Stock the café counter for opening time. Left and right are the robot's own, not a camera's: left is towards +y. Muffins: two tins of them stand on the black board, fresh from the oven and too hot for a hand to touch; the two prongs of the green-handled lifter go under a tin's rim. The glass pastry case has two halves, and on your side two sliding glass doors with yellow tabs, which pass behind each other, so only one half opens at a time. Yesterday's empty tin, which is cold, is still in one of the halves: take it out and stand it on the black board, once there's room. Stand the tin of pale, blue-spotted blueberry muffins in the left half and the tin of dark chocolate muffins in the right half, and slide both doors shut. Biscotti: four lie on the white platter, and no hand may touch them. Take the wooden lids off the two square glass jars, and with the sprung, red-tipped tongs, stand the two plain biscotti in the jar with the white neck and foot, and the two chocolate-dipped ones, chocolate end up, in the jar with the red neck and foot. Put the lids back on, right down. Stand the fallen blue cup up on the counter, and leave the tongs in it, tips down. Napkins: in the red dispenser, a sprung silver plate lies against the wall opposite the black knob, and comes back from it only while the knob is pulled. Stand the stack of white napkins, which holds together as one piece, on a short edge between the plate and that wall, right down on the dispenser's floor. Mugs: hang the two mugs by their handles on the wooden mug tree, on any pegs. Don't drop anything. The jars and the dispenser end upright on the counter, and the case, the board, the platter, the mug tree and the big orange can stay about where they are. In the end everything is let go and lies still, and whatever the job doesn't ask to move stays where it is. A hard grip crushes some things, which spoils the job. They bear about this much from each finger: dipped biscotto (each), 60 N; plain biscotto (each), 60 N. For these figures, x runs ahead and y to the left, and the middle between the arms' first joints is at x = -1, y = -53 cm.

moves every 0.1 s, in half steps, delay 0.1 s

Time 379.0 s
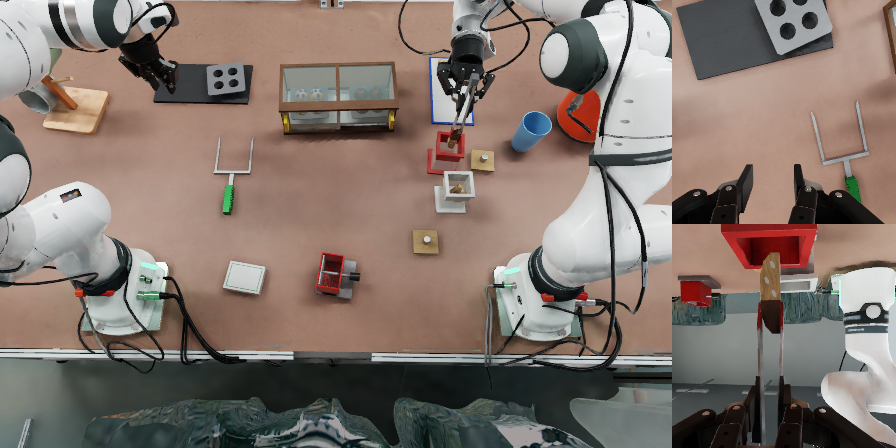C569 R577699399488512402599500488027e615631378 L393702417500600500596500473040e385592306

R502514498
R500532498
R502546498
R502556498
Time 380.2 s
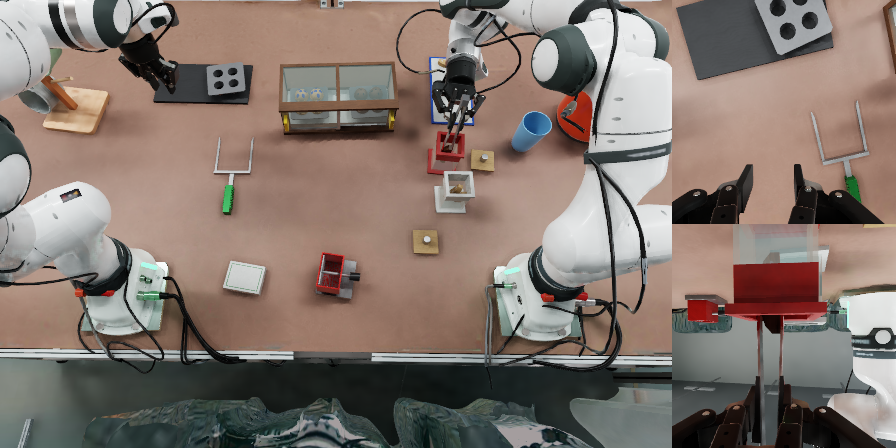C569 R576715397484512402599501484027e615637381 L393702417500600500596500473040e385592306

R512534506502492496500
R512534508502492498500
R512534508502490498500
R512536508502490496500
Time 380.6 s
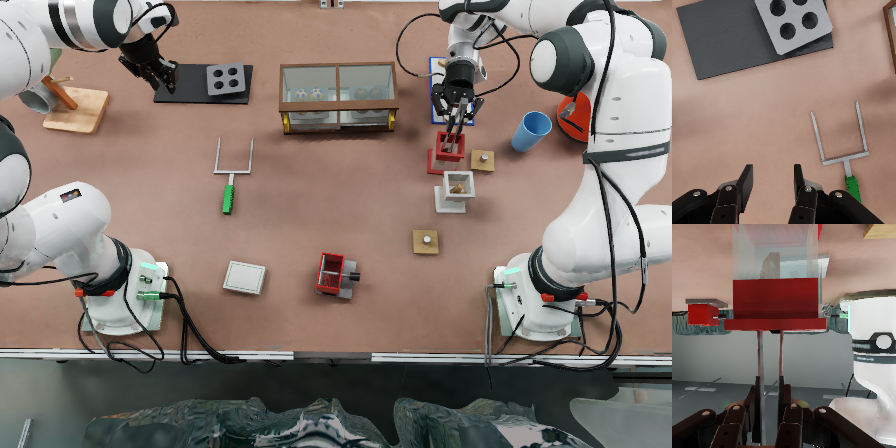C569 R576718397484512402599502484027e615639382 L393702417500600500596500473040e385592306

R510532508502490496500
R510526508502490496500
R510520508502490496500
R510518508504490496500
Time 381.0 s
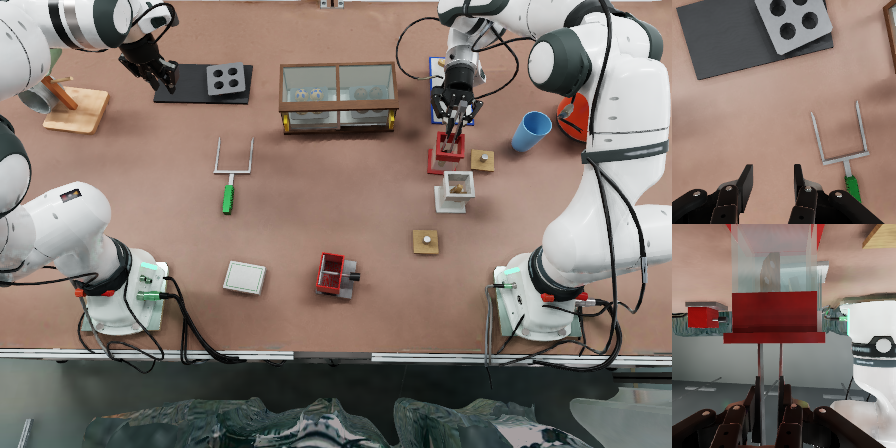C569 R576720397484512402599501484027e614640382 L393702417500600500596500473040e385592306

R510516508504490496500
R506514508502492498500
R504510506
R504504504
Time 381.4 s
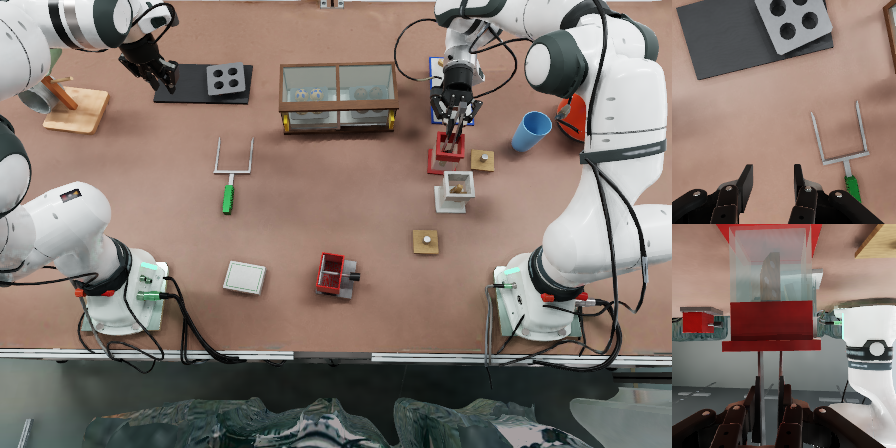C569 R577722397487514402599500487027e613641383 L393702417500600500596500473040e385592306

R504500502
R504500502
R504500500500500500505
R504500500500500500505
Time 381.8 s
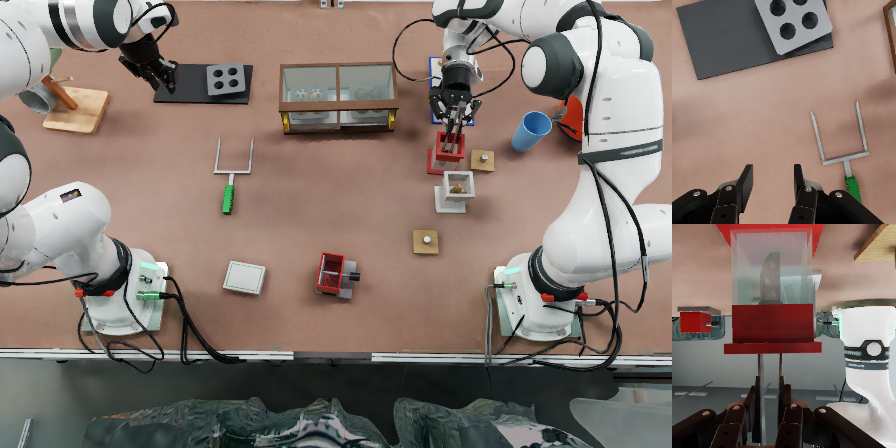C569 R577722398488513402599501488027e613643383 L393702417500600500596500473040e385592306

R504500500500500500505
hold
R496498498
R496496498
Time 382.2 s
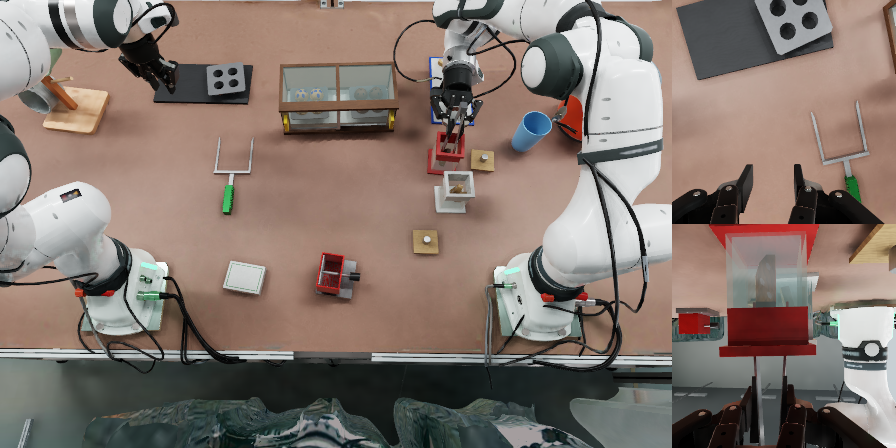C569 R578723398489513402599500489032e613643383 L393702417500600500596500473040e385592306

R496496498
R496496498
R496496498
R496496498
R496496498
R496496498
R496496500
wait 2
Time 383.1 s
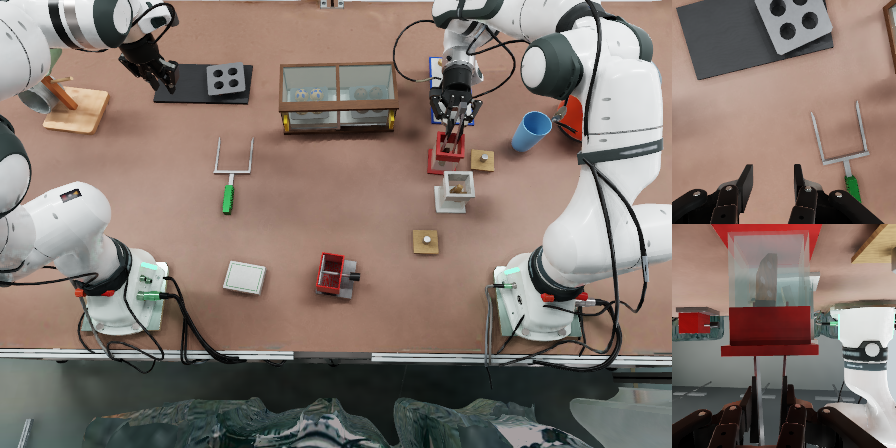C569 R577723398489513401599501489032e613643383 L393702417500600500596500473040e385592306

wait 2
R500478500
R500458502
R500440502
R500426502
R500422502
R500422500
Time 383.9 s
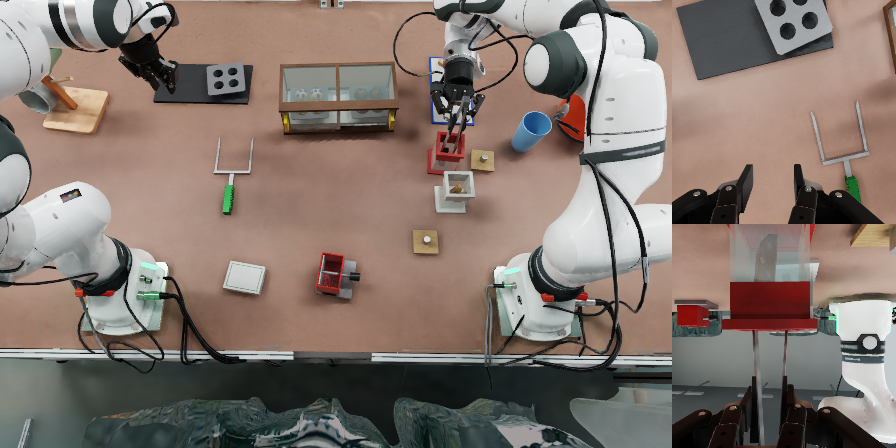C569 R578716399490513401599502490032e613640382 L393702417500600500596500473040e385592306

R508422512506504502500
R516424524514502510500
R525442542524500518500
R531462558534496526500
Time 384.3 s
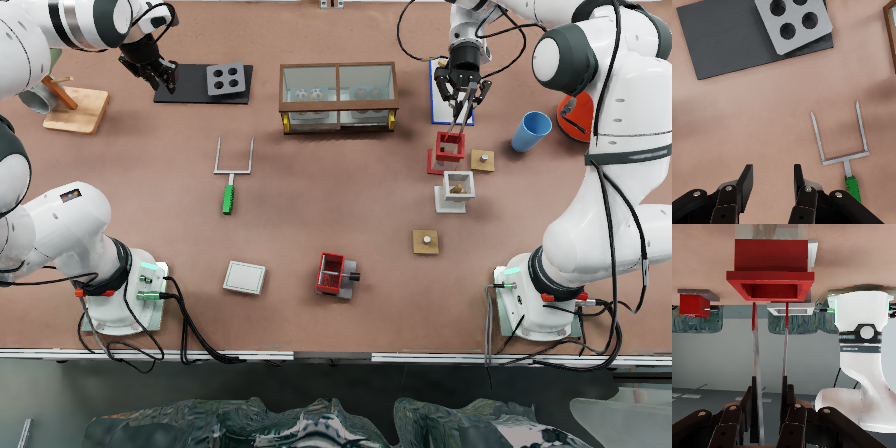C569 R579707401489518402599505490032e614635380 L393702417500600500596500473040e385592306

R537484566538492530500
R539502572542488531500
R539514572544486531500
R537518574544484529500
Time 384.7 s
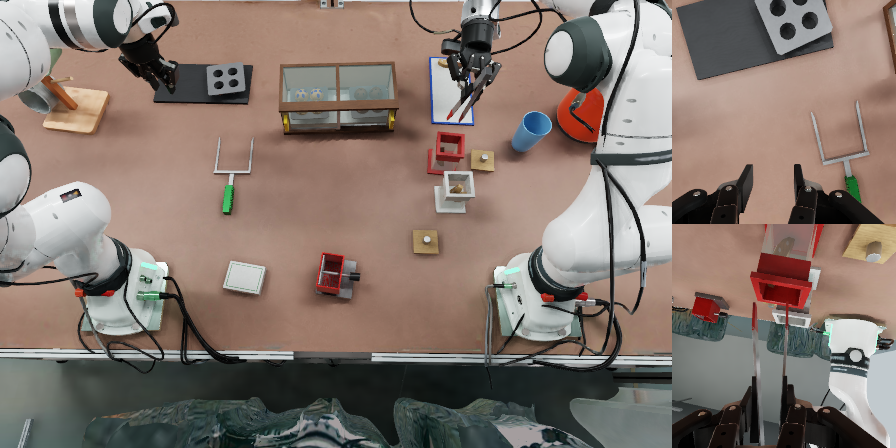C569 R583703411488534407598522495032e617631378 L393702417500600500596500473040e385592306

R539518574544480529500
R539516574544478527500
R539516574544476527500
R539516574542476525500
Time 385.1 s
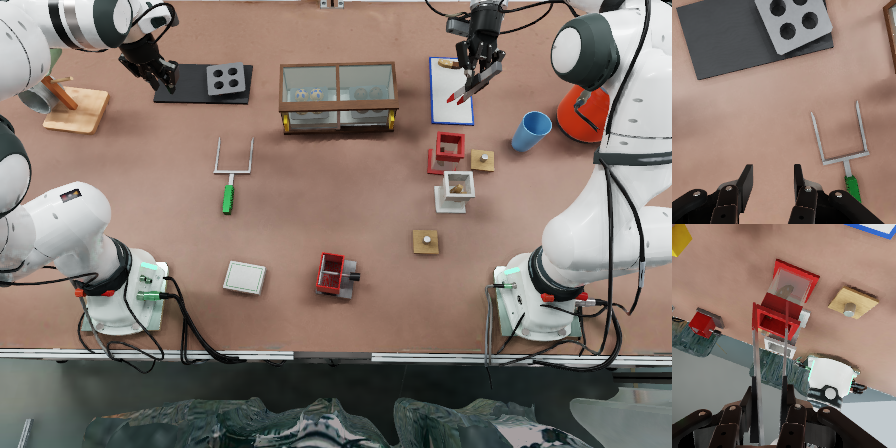C569 R588706422488552415593536509032e619629377 L393702417500600500596500473040e385592306

R539518574542474525500
R539518574542474523500
R539520574542472521500
R541520572542470521500
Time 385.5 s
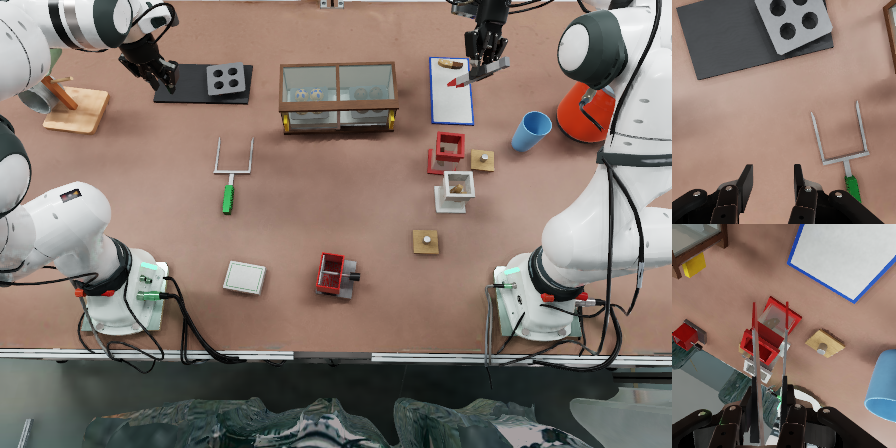C569 R594709435489569429584545531032e621627376 L393702417500600500596500473040e385592306

R541522570542468519500
R541524566542468519500
R541528562542466515500
R543528557542466515500
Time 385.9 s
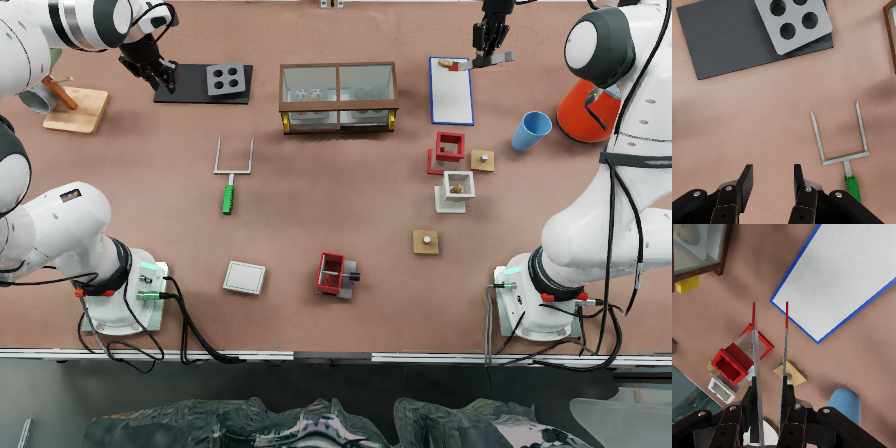C569 R599713448490583444573544553032e623624375 L393702417500600500596500473040e385592306

R543528555540464514500
R543528555540464512500
R543530555540462510500
R543532555540462508500
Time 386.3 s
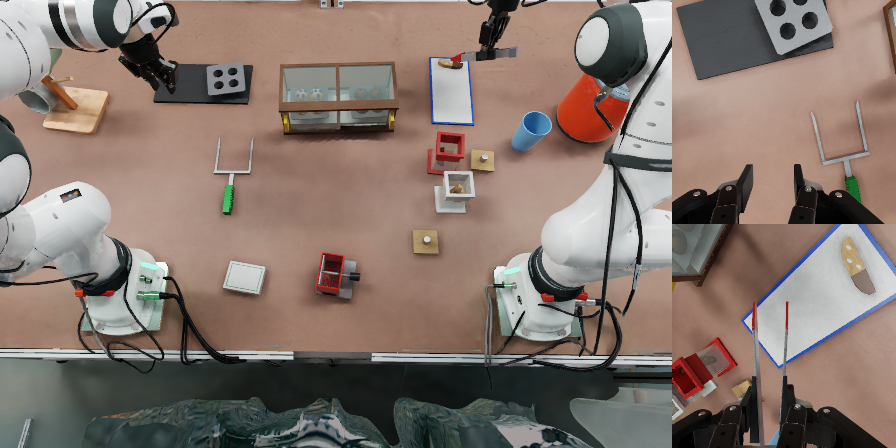C569 R603718458491591460561537570032e624622373 L393702417500600500596500473040e385592306

R543534555540460506500
R543534555540460504500
R543536555540460502500
R541538554538460500500
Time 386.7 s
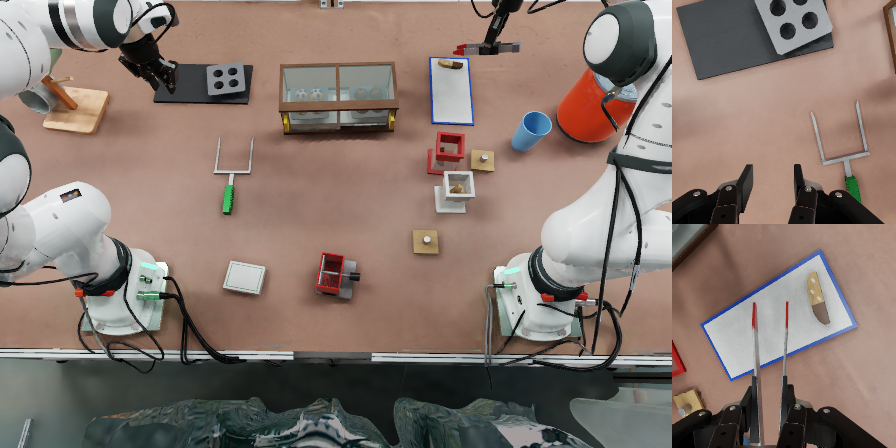C569 R609724471493598481543520588032e626619371 L393702417500600500596500473040e385592306

R537544546534462498500
R532544536528468498500
R526542526522474498500
R520532516516480498500
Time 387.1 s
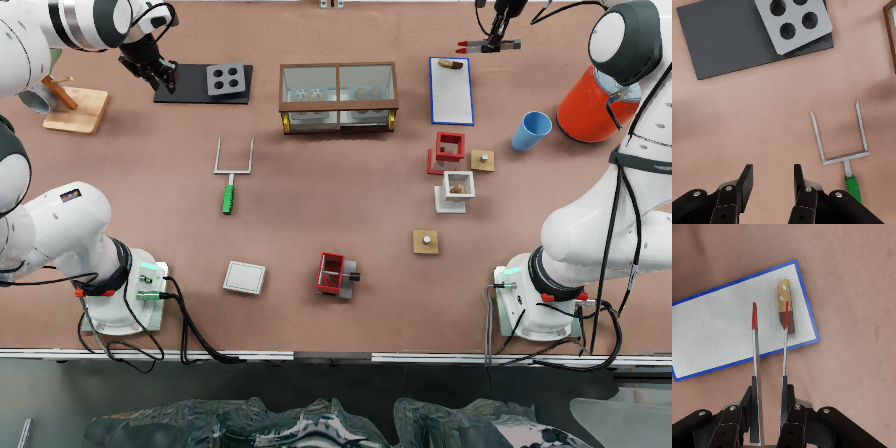C569 R613731478494600496529506595032e628619371 L393702417500600500596500473040e385592306

R514530508510486496500
R510530504506490496500
R506530502504492496500
R506532504504494498500
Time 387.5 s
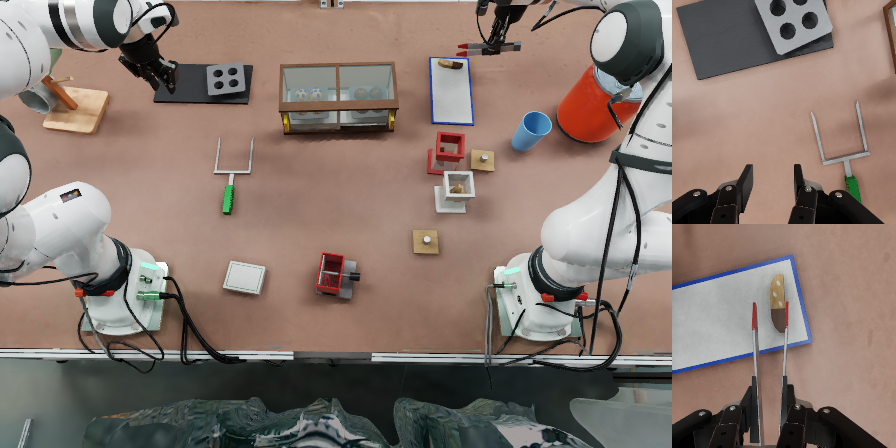C569 R614734479495600499526502597032e628619371 L393702417500600500596500473040e385592306

R506532504504494498500
R506532506502494498500
R508532504502494498500
R508530506502494498500
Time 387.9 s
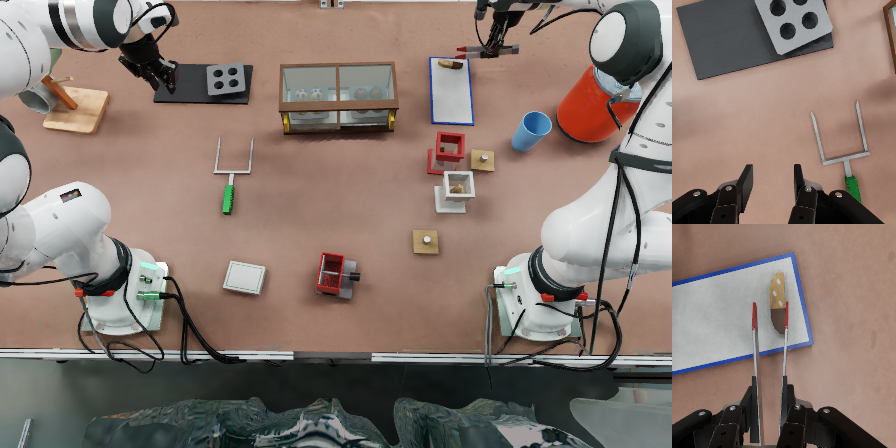C569 R614737479494600500525501597032e628620371 L393702417500600500596500473040e385592306

R508524506502494498500
R510518506502494498500
R510514506
R510512506
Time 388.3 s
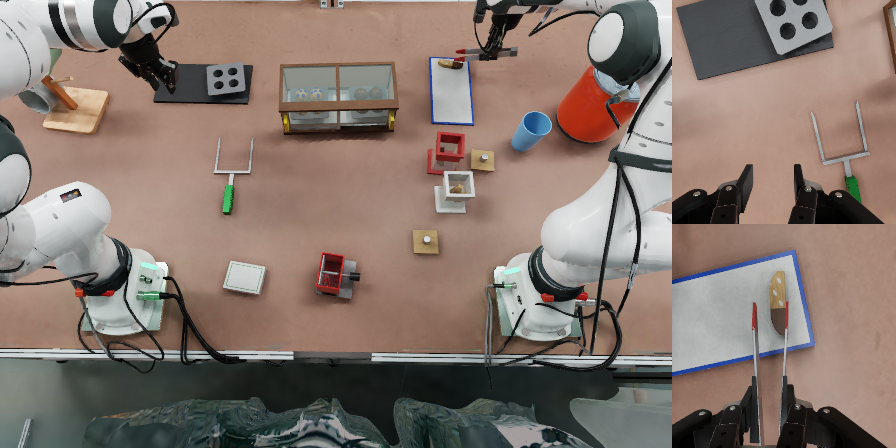C569 R614739479494600500525502597032e628621372 L393702417500600500596500473040e385592306

R508512506
R508512506
R506510504
R504508502
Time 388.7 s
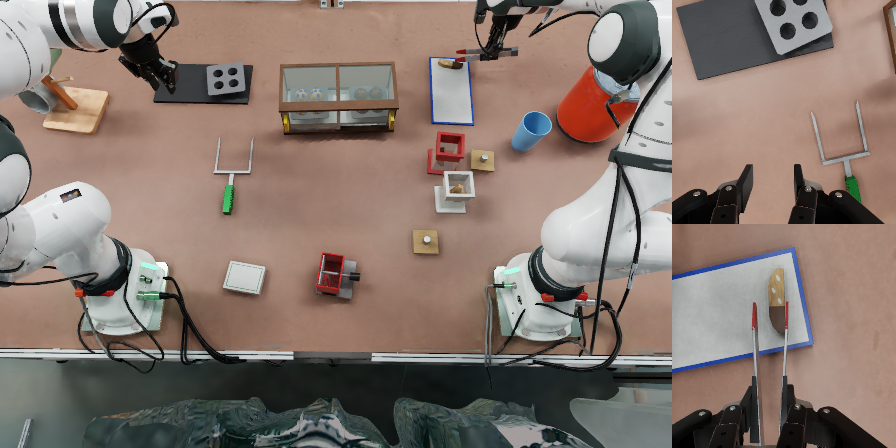C569 R615740480495600500523501597032e629621372 L393702417500600500596500473040e385592306

R502504502
hold
hold
hold
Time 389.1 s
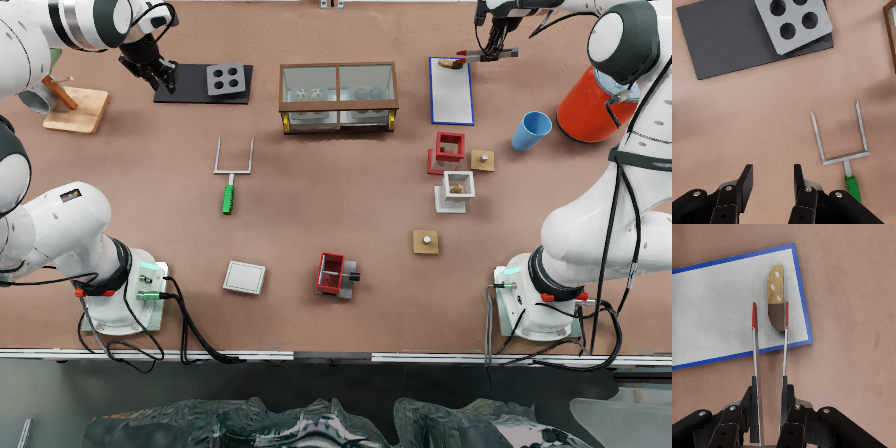C569 R615741480495600501522500597032e629621373 L393702417500600500596500473040e385592306

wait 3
R500506502
R500514502
R502522504
R502528504
R502532504
R504532506
R504524506
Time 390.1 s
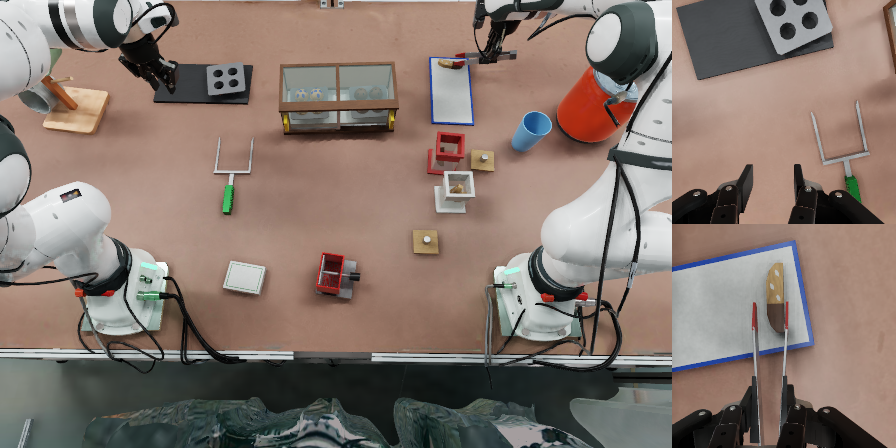C569 R615744480495600501522501597032e629623374 L393702417500600500596500473040e385592306

R504516506
R502508506
R502502506
R502502506
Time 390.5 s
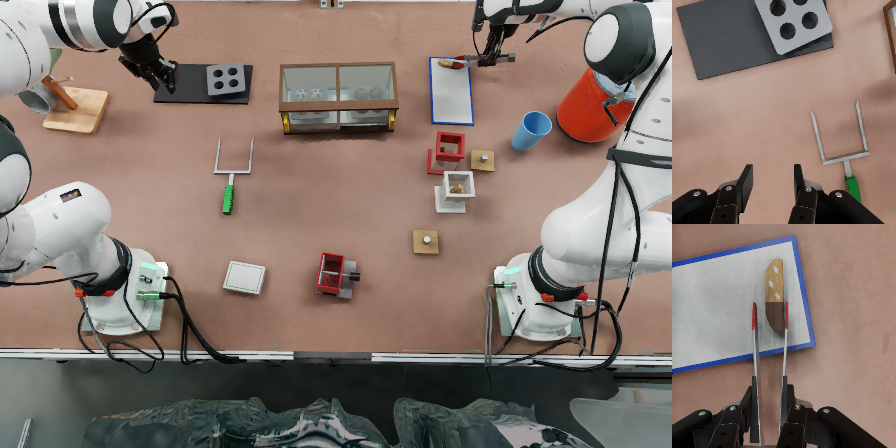C569 R615746480495600501522501597032e629624374 L393702417500600500596500473040e385592306

R502502504
hold
hold
hold
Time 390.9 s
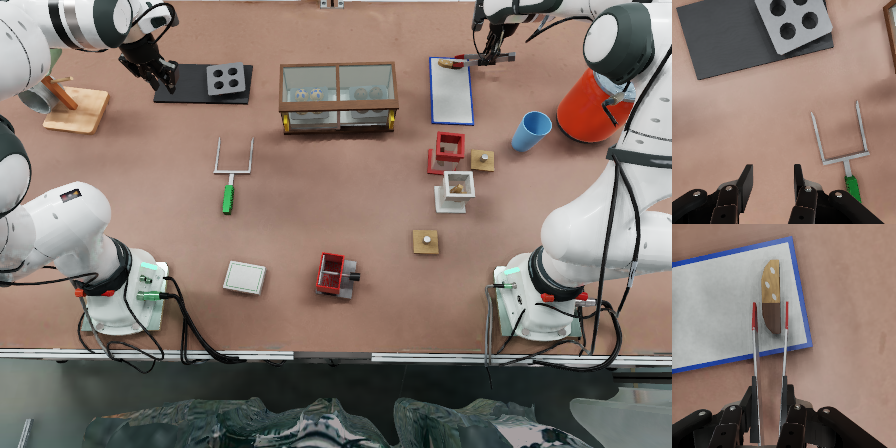C569 R615746481495600501522500597032e629624375 L393702417500600500596500473040e385592306

hold
R500506498
R500510498
R498514498
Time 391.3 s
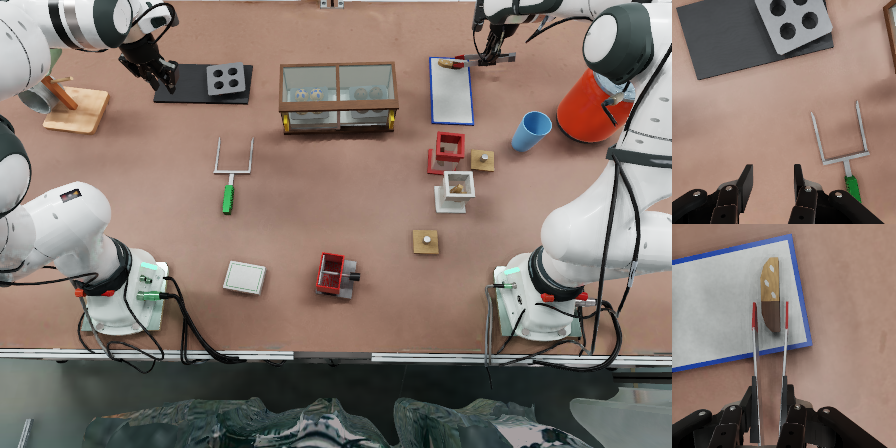C569 R616746481495600501522500597032e629625375 L393702417500600500596500473040e385592306

R498518498
R498520500
R498518502
R498512504
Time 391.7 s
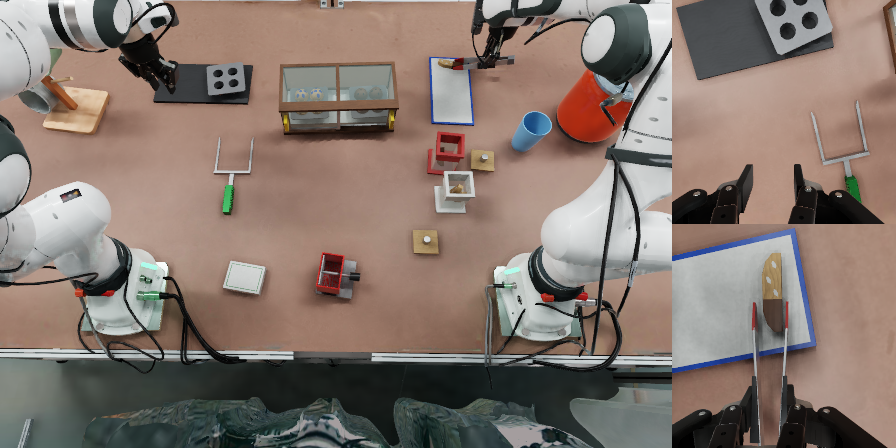C569 R616749480495600500522501597032e629625376 L393702417500600500596500473040e385592306

R498506504
R498502504
hold
hold
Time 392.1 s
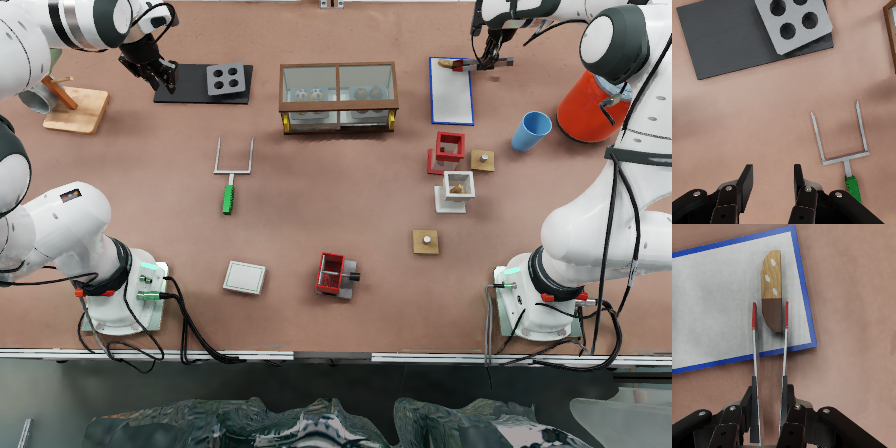C569 R616750480495600500522501597032e629626376 L393702417500600500596500473040e385592306

R498500502502498498493
R498500500502498498493
R500500500500500498493
hold
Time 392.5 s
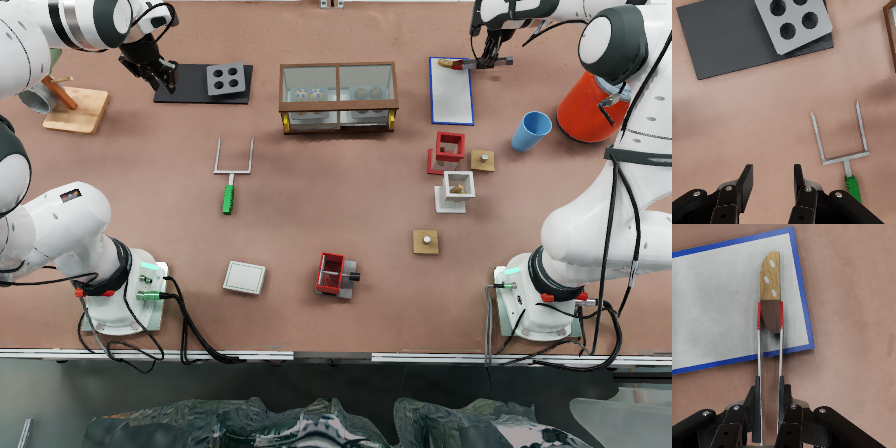C569 R616750481496600501522500598027e629626376 L393702417500600500596500473040e385592306

hold
hold
hold
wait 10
R500472496
